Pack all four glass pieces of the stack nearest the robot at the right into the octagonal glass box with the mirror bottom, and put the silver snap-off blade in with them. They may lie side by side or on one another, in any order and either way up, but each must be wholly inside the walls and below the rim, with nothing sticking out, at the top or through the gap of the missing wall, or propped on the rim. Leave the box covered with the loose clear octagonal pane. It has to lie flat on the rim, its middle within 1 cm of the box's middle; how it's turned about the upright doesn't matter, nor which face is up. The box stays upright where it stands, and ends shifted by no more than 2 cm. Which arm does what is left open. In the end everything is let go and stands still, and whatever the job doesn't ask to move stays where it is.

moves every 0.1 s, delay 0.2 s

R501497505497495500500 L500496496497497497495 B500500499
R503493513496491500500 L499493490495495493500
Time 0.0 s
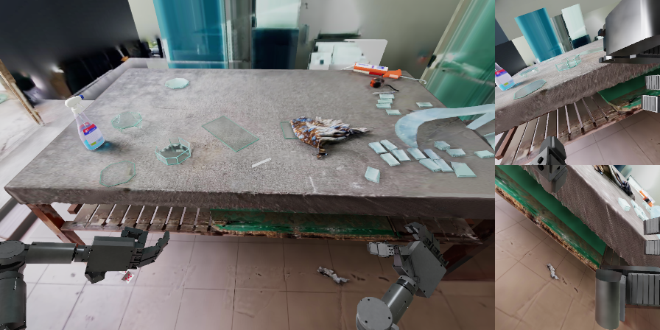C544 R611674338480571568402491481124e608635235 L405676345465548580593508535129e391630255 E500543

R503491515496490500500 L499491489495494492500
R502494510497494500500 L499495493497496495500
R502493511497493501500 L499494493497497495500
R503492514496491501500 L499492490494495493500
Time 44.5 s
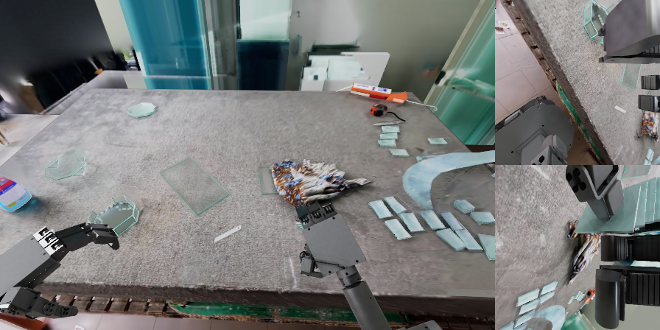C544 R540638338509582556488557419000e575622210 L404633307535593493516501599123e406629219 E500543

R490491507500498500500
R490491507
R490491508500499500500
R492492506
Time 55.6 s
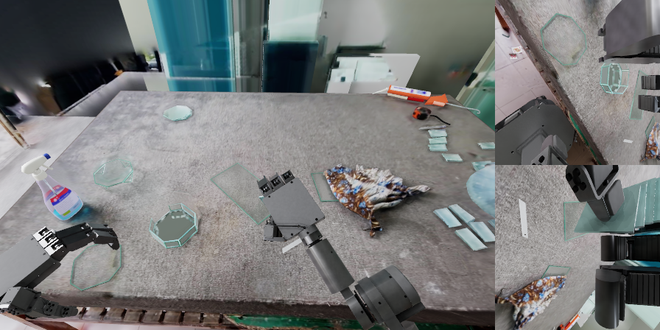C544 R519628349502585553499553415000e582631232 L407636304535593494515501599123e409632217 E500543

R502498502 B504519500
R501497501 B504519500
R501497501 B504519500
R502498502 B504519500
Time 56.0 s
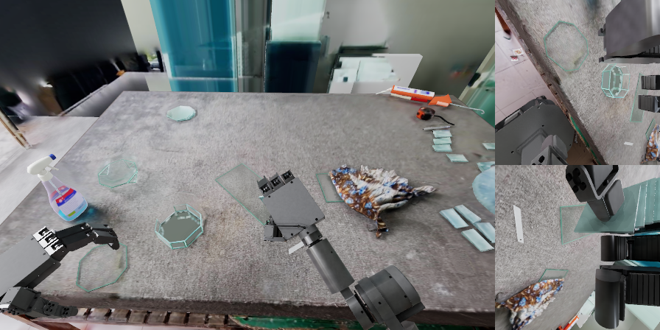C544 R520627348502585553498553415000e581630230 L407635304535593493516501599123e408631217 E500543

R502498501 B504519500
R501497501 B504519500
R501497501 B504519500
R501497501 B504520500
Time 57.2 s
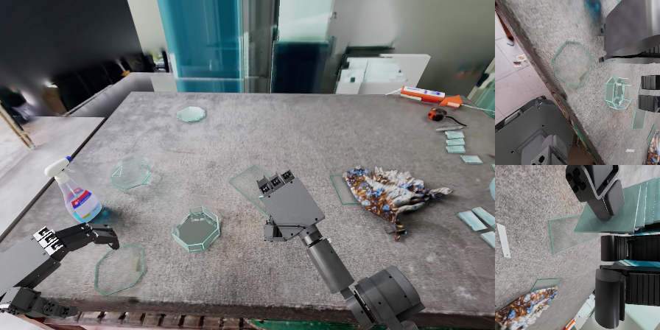C544 R519625342502585553499553415000e582629225 L407633298535593493515501599123e409629211 E500543

R501497501 B504519500
R501498501 B504520500
R501498501 B504520500
R501497502 B504520500
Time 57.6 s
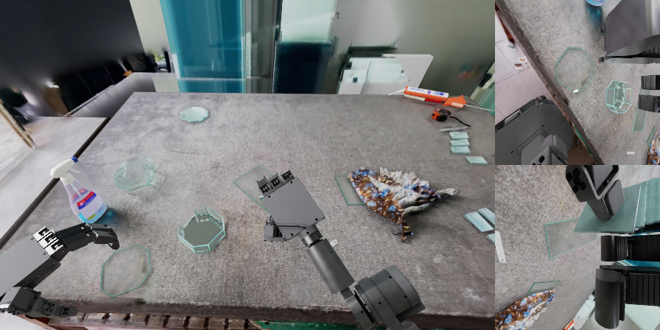C544 R522625347503585552497553415000e581628229 L408633306535593493518501598123e408629218 E500543

R502497502 B504520500
R502498501 B504519500
R501498501 B504519500
R501497501 B504519500
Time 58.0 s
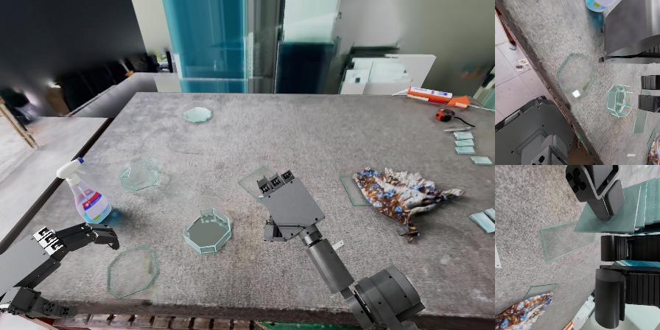C544 R518628347502585553499553415000e580632230 L405636303535593493515501599123e407632216 E500543

R501497501 B504519500
R501497502 B504519500
R502498502 B504519500
R502498501 B504519500
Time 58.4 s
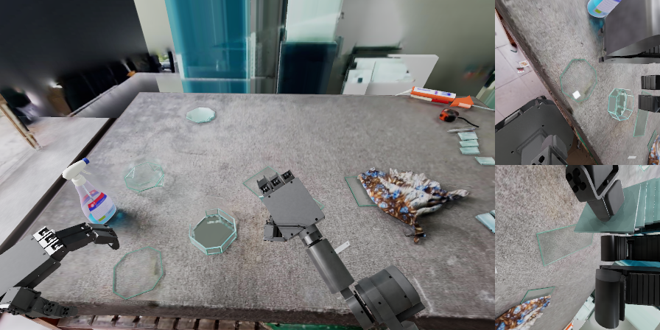C544 R519630347502585553498553415000e581633230 L407638304535593493516501599123e408633216 E500543

R501497501 B504519500
R501497502 B504520500
R502498502 B504520500
R502498501 B504520500
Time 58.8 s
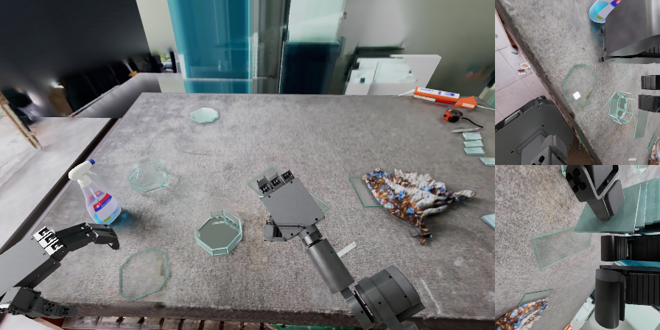C543 R518629348502585553498553415000e579632230 L405636305535593493516501599123e407632217 E500543

R501497501 B505519499
R501497501 B505519499
R502497501 B505519500
R501498502 B504519500
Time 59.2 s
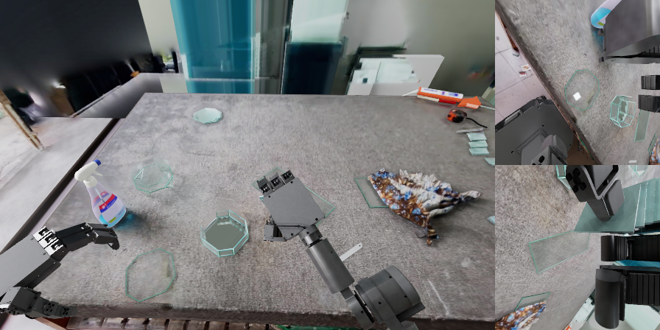C543 R519628352502585553499553415000e581631235 L406636308535593493515501599123e408632220 E500543

R501498502 B504519500
R502497501 B504519500
R502497501 B503515500
R501498502 B502510500
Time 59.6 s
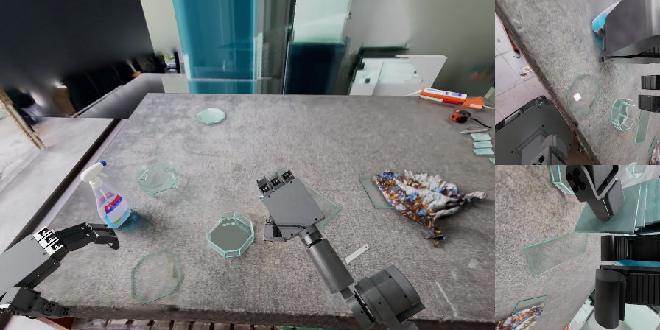C544 R516627345502585552499553415000e579631229 L404635300535593494514501599123e407631213 E500543

R501497502 B501505500
R502497501
R502498501
R501498501
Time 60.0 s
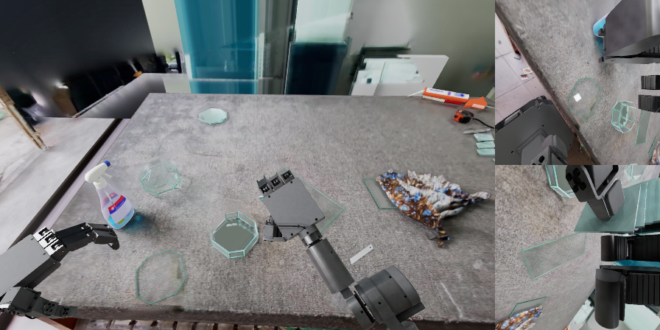C543 R520626349502585552498553415000e581629231 L407634306535593493516501599123e408629218 E500543

R500499502e499500502
R499502506501500499500e499500505
R496507510501499498500e499500510
R493512513501498497500e499500514
R492516516501497496500e498499517
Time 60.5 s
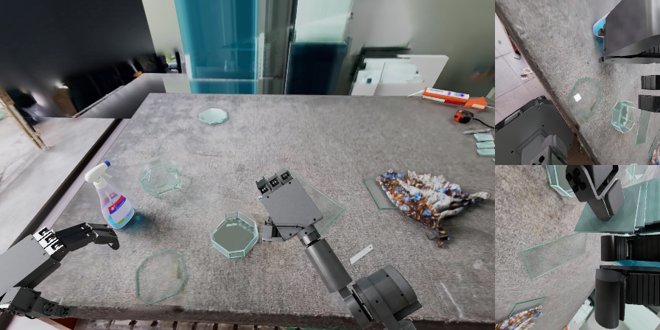C543 R519628351504585553500553415000e580629233 L407634306535593493516501599123e408629218 E500543

R491519519501496496500e496498520
R492523522502497495500e494497523
R491525523501497496500e494496525
R488525522498495500500e493494527
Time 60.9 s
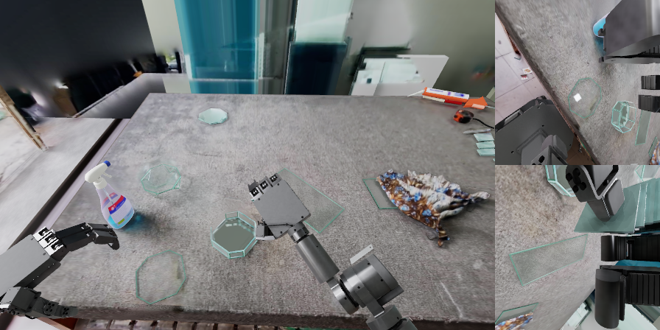C543 R515637357507584553507553416000e579628240 L407634306535593493516501599123e408629218 E500543

R489525521499495499500e493493528
R490524520499496499500e493491528
R488522517497496502500e492490528
R485518514497495504500e491488528
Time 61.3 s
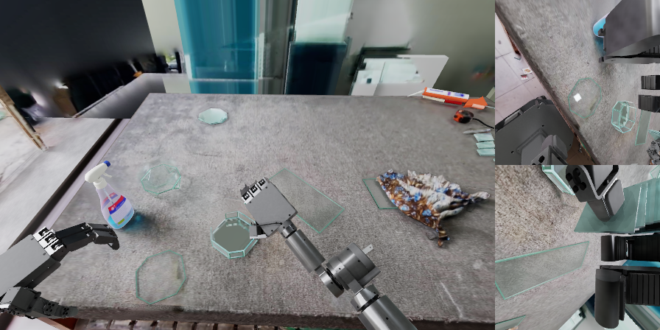C543 R510649365506585552514551415000e576626250 L407634306535593493516501599123e408629218 E500543

R483513510497495506500e491487527
R482508507497496507500e492486525
R480504504497496508500e492486524
R478500501497496509500e492485522
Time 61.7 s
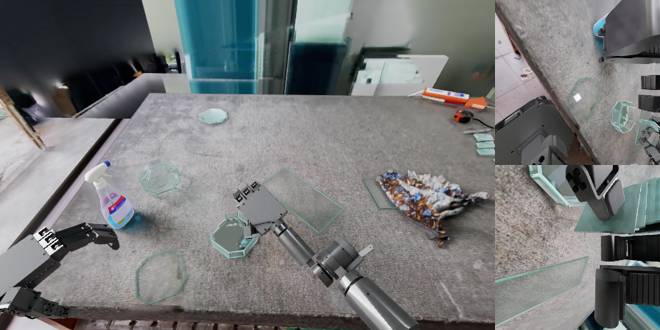C543 R503659368497588547517547413000e572621261 L407634306535593493516501599123e408629218 E500543

R478495498497496509500e493486518
R478491496497496509500e493487515
R481489496497497508500e494488513
R482488496498497508500e495489512
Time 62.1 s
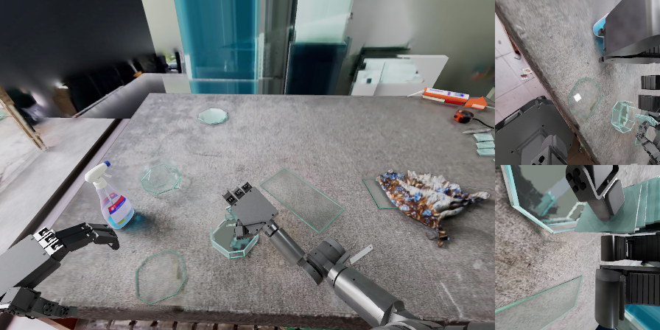C543 R492659366481590540517544412000e568614270 L407634306535593493516501599123e408629218 E500543

R486489496499498507500e496489511
R490489498499499505500e497494506
R495492500500499503500e499497503
R500496502e500497504
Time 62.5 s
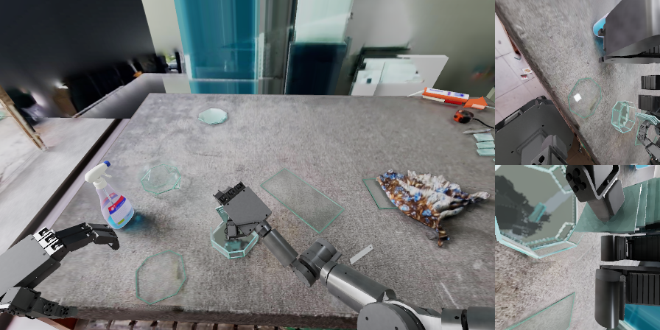C543 R484656363471588537517543411000e566611274 L407634306535593493516501599123e408629218 E500543

R502497504
R502498504
R502497504
R503497504e500502496
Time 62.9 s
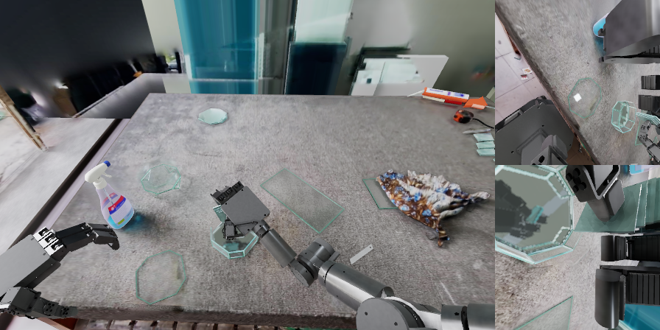C543 R483655363470588536517542411000e566610275 L407634306535593493516501599123e408629218 E500543

R503498503e499503495
R503498503e499503495
R502497504e499503496
R502498504
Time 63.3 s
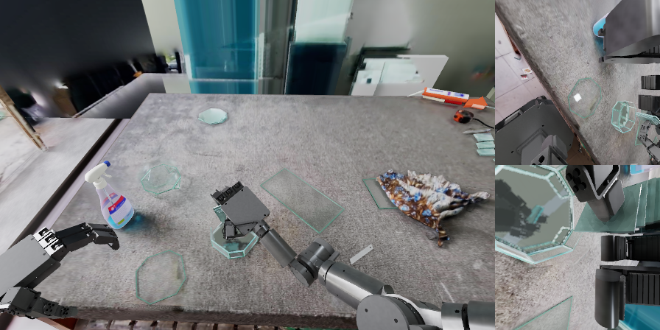C543 R484655363470588536517542411000e566609276 L407634306535593493516501599123e408629218 E500543

R502498503e500502496
R502497503e499503495
R503497504e499503494
R503498504e499503495
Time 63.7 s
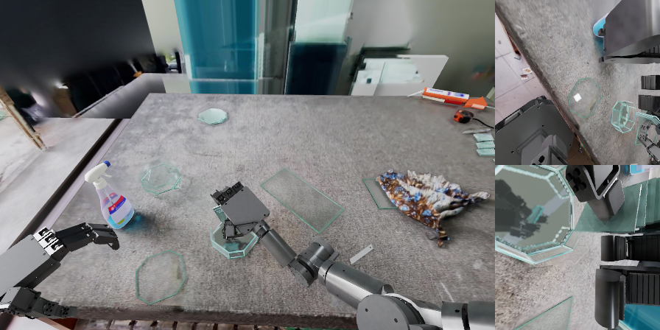C543 R484655363470588536517542411000e566609276 L407634306535593493516501599123e408629218 E500543

R502498504e499503495
R502497504e499503495
R502499503
R503499503
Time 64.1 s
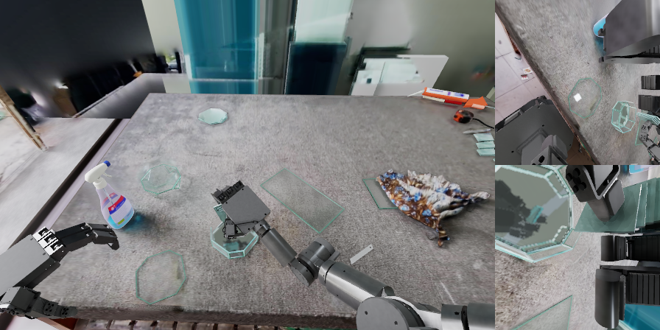C543 R484655363470588536517542411000e566610275 L407634306535593493516501599123e408629218 E500543

R503498503
R503498503e502498503
R502499503e502496506
R502497504
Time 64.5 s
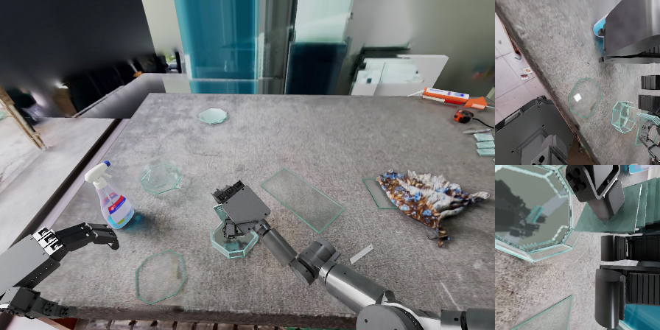C543 R484655363470588536517542411000e566611274 L407633306535593493516501599123e408629218 E500543

R503496504
R502497504
R502497504
R502496504e500501497
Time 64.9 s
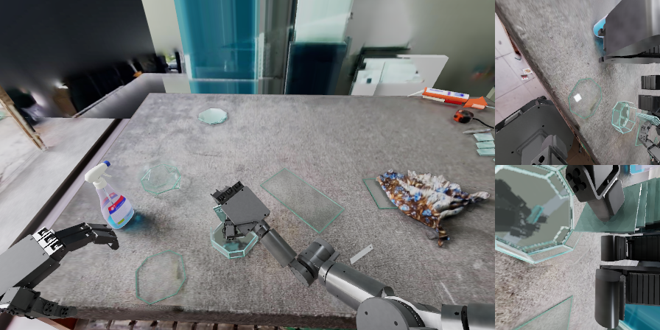C543 R484655363470588536517542411000e566610275 L407634306535593493516501599123e408629218 E500543

R503496504e500502495
R503497503e499503495
R503497503e499502495
R503498503
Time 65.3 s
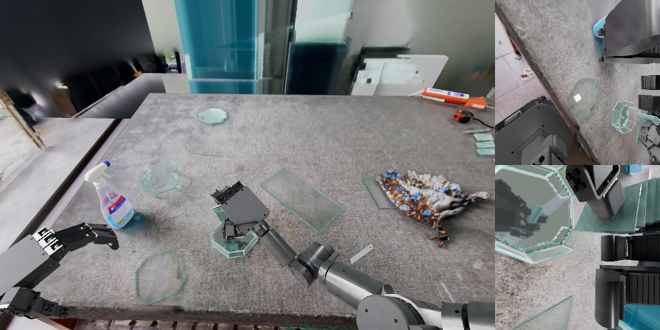C543 R484655363470588537516543411000e566610276 L407634306535593493516501599123e408629218 E500543

R502498503
R502497504
R502496504
R502496504e500502497
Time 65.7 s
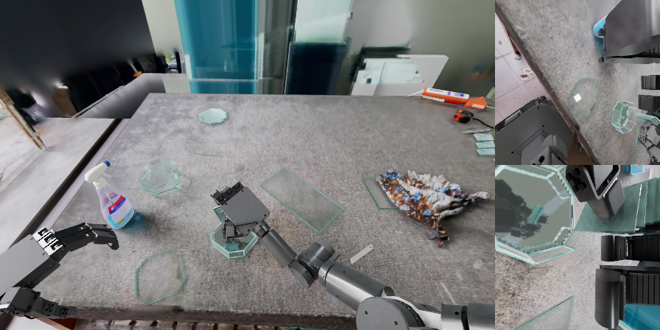C543 R483655363470588536517542411000e566610275 L407634306535593493516501599123e408629218 E500543

R503497504e500502496
R503497504e500502496
R503497503e499502496
R502497503e499502496
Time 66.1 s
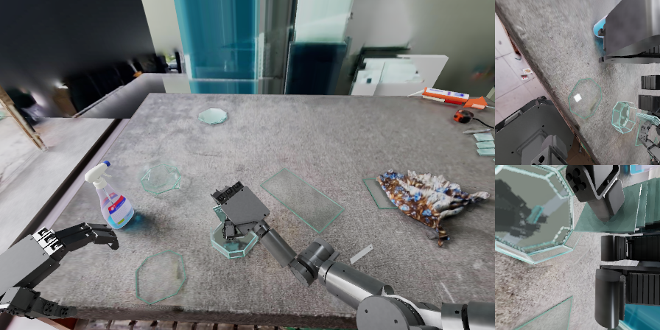C543 R484655363470588536517542411000e566610276 L407634306535593493516501599123e408629218 E500543

R502497503
R502497504
R503497504
R503497504e500501497
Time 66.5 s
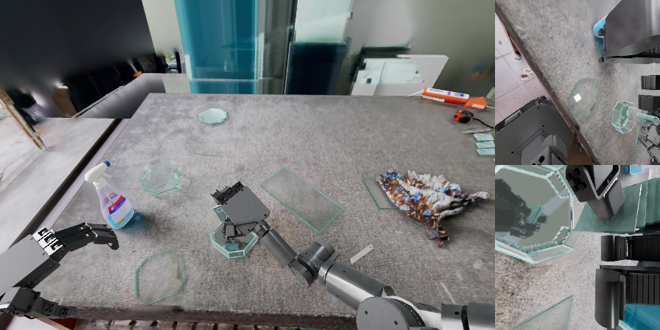C543 R484655363470588536517542411000e566610276 L407634306535593493516501599123e408629218 E500543

R502497503e499502496
R502497503e499502496
R503497504e500502496
R504499506
R506502507
R507504507
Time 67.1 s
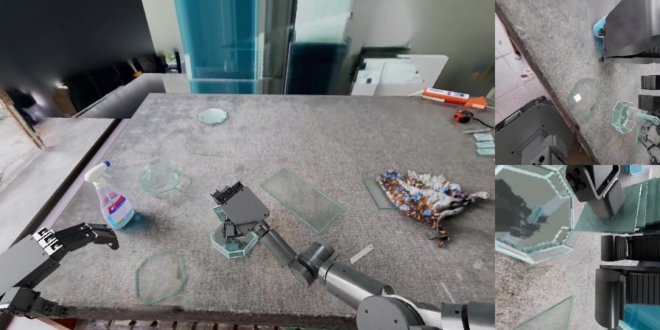C543 R484655363470588536517542411000e567610276 L407633306535593493516501599123e408630218 E500543

R506504507
R505502507e503505504
R505503506
R505502506
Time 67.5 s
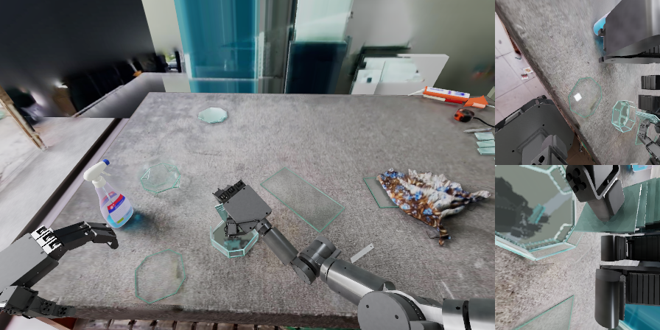C543 R484657361470588536518542411000e567610275 L406633301535593493515502599123e408631214 E500543

R504501506
R504501506500501501500
R505501506
R504501505
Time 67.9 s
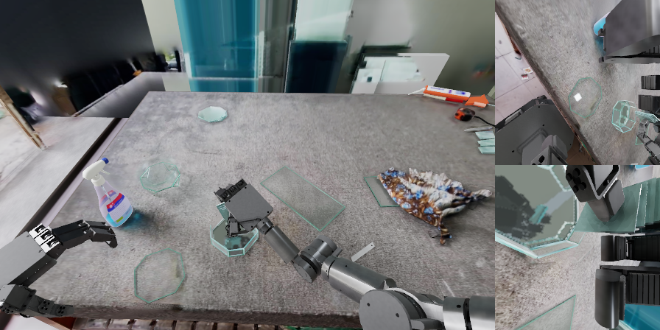C544 R487655357470588536518542411000e570608271 L408630297535593493515502599123e409629209 E500543

R504501505
R504500505
R504500505
R504500505
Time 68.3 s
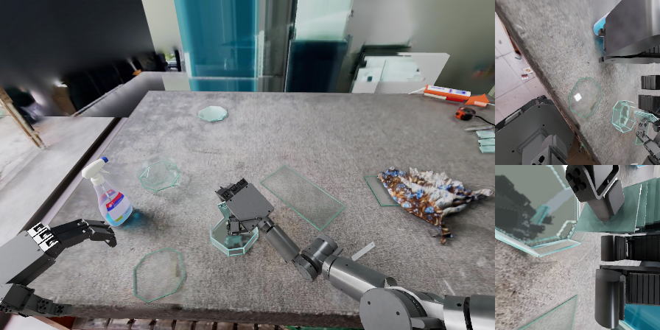C544 R488655358470588536517542411000e570608272 L408629297535593493515502599123e408629210 E500543

R504500505
R504501505
R504500505
R503500505
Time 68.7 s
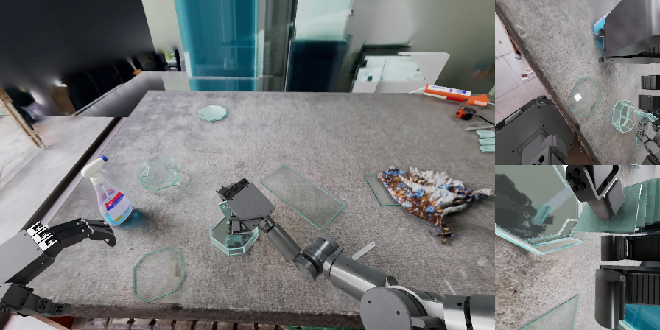C544 R488655358470588536517542411000e571608272 L408628297535593493515502599123e408629210 E500543

R503500505
R504500505
R504500505
R503500505
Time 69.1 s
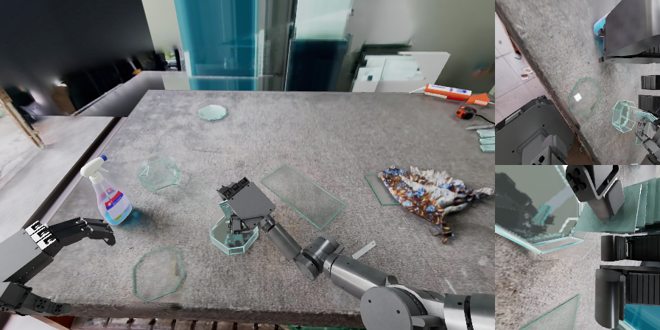C543 R486660368470588536517542411000e569613282 L406632306535593493515502599123e405634219 E500543

R502499504
R502498504
R503498504
R503498504
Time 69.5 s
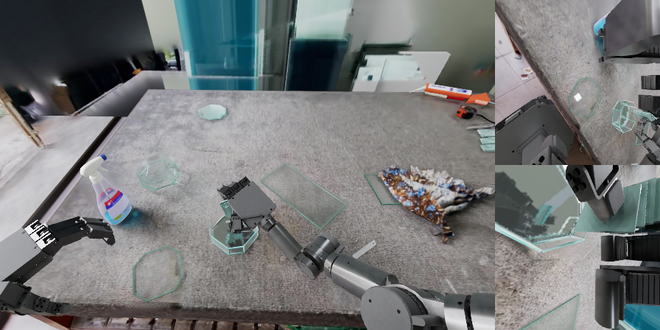C543 R487659368470588536517542411000e569613282 L406631306535593493515502599123e405634219 E500543

R502498504
R502498504
R503498504
R503499503
R502498503
R502498504
R502498504
R502498503
R503498503
R503499504
R502498504
R502498504
R503498503
R503498504
R501499503
R501499502
R502500502
R502499502
R501499502
R501499502
R501499502
R502500502
R502501502
R501503502
R501503502
R501503501
R500502501
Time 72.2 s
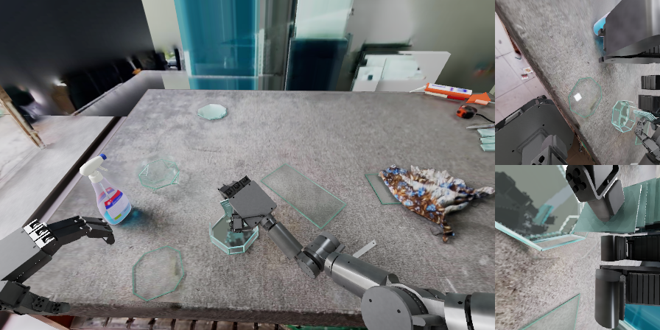C543 R487659369470588536517542411000e569613282 L406631306535593493515502599123e405634219 E500543

R500502502
R501503502
R501503501
R501502501
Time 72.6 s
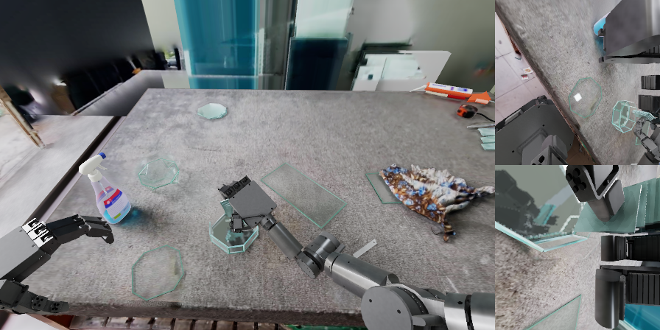C543 R492652367469588536517542411000e574606281 L411622304535593493515502599123e410627217 E500543

R501501501
R501502502
R501503502
R501503501
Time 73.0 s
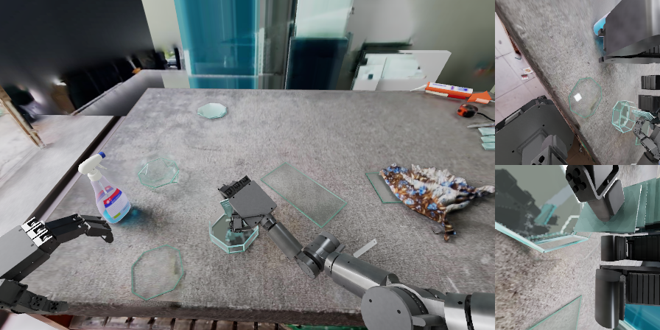C543 R492652367469588536517542411000e574606281 L411622304535593493515502599123e409627218 E500543

R501502501
R500502502
R501503502
R501502501
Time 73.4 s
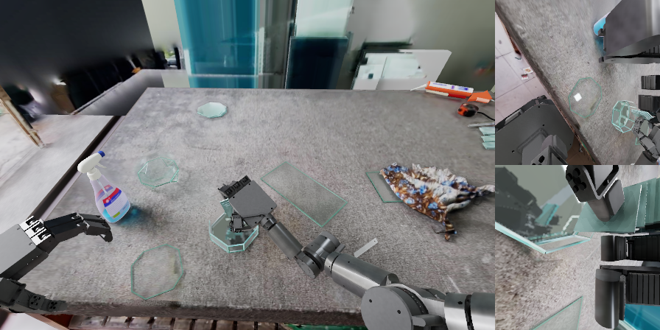C543 R492652367469588536517542411000e574606281 L411621304535593493515502599123e409627218 E500543

R500501501
R501502502
R501503502
R501502501
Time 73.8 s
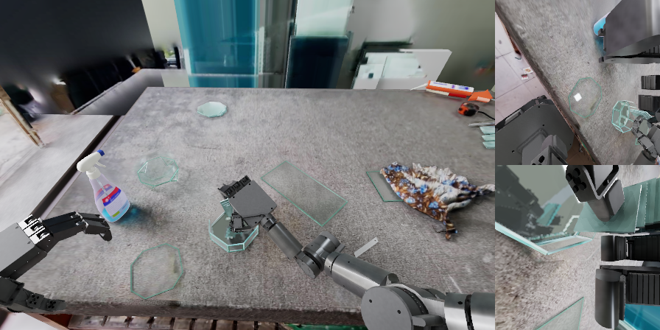C544 R488657366469588536517542411000e570611279 L407625303535593493515502599123e403632216 E500543

R501502501
R501502501
R501503501
R500502502
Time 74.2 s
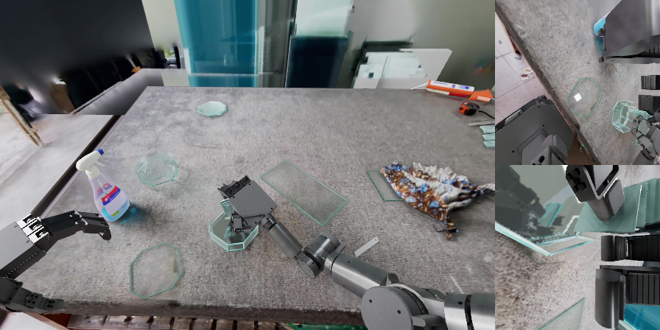C544 R488657366469588536517542411000e570611279 L407624303535593493515502599123e403632217 E500543

R501502502
R501502501
R500502501
R501503502
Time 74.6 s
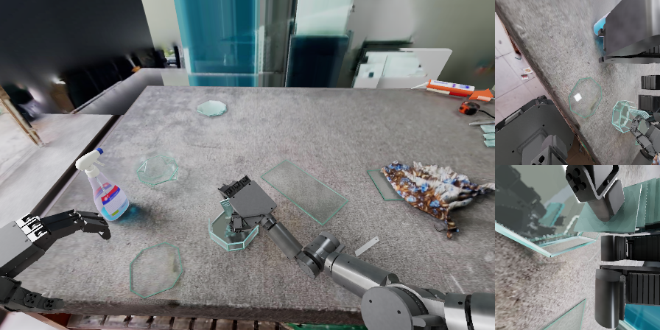C544 R488657366469588536517542411000e570611279 L407623303535593493515502599123e402633217 E500543

R501502502
R501503501
R501502501
R501502501
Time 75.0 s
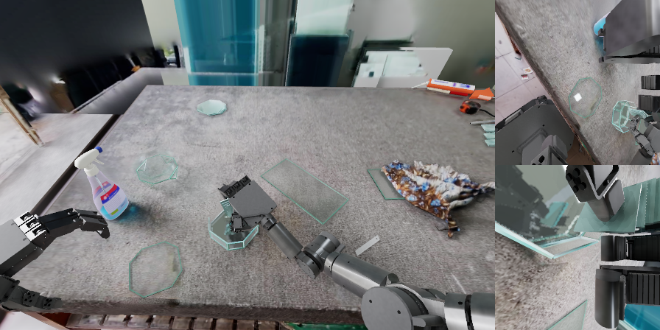C543 R486657366470588536517542411000e568611279 L405622303535593493516502599123e399633217 E500543

R501502501
R501502502
R500502502
R500503501
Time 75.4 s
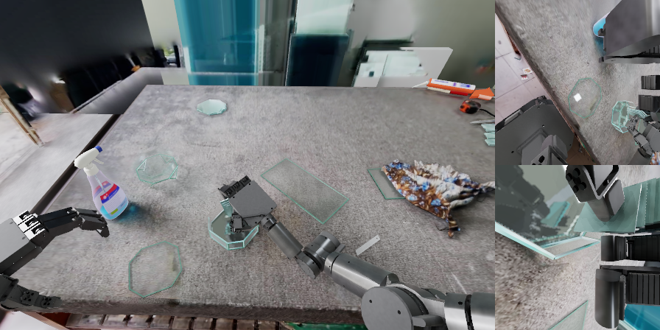C543 R486658366470588536517542411000e568611279 L405621303535593493516501599123e398633217 E500543

R501503501
R501503501
R500502501
R500502501
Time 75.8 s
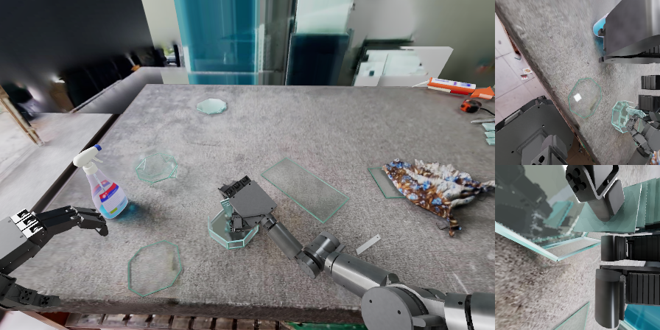C544 R491652366470588536517542411000e573606279 L410614304535593493516501599123e401627216 E500543

R501502501
R500503501
R500503501
R501503501 Le499501499
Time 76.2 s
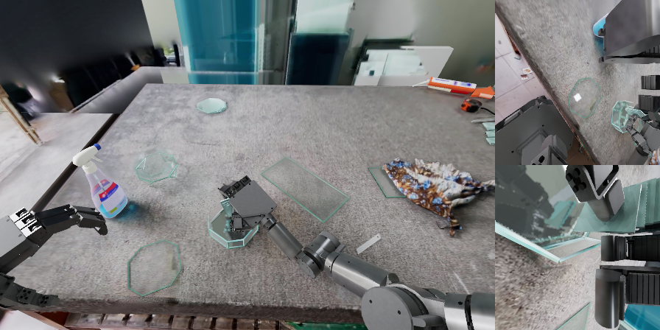C544 R491652366470588536517542411000e573606279 L410614304535593493515501599123e400627215 E500543

R501503501
R500502501
R500503500
R501502501
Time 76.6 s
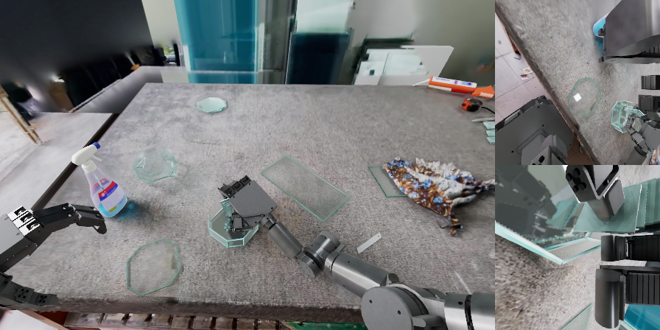C544 R491652366469588536517542411000e573606279 L410612304535593493515501599123e398626213 E500543

R501500501500501500514
R500498500500501500512
R500496501500500500507
R501496501
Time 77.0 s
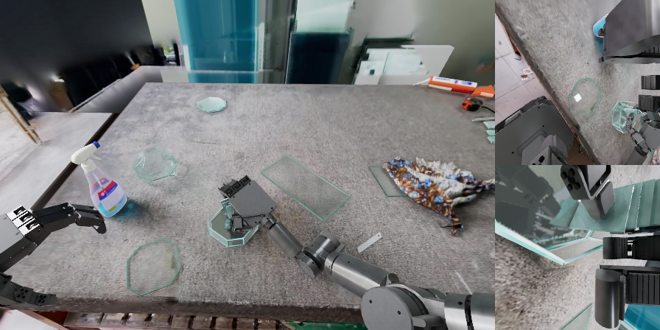C543 R491654367470588537516542411009e573608280 L410614304535594493516501599123e396628213 E500543

R501496500
R501496500
R501496501
R501496501
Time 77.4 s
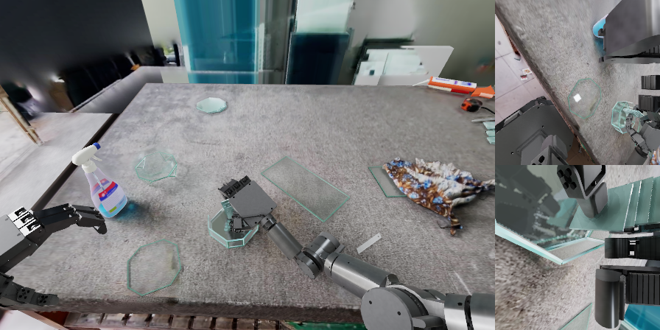C544 R491651366470588536516542411013e573605279 L410613304535593494515501599123e398625212 E500543

R501496499500500500510e503497504
R501497499501500500510
R502498499
R502497499e499491502
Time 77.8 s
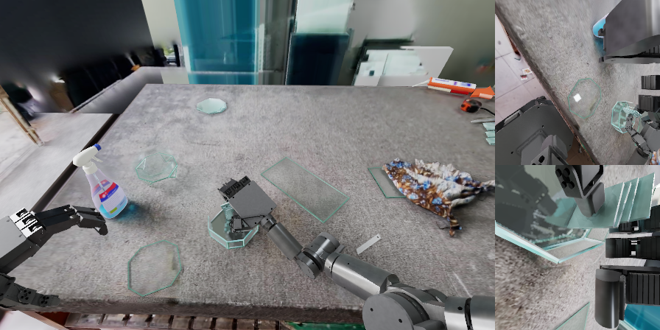C544 R491652366470588536517542411019e574606279 L410614304535593494515501599123e398625212 E500543

R502499498499500500505e498485509
R500494499500500500505
R501497499
R501498498
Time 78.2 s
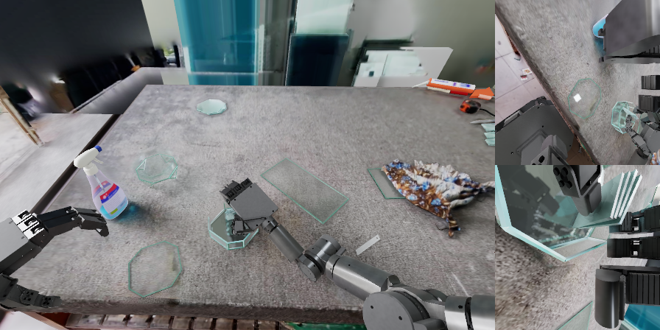C543 R487659365470588536516542411022e569612278 L405621303535594494515501599123e394631211 E500543

R501498498
R501498498
R501498498
R501498499
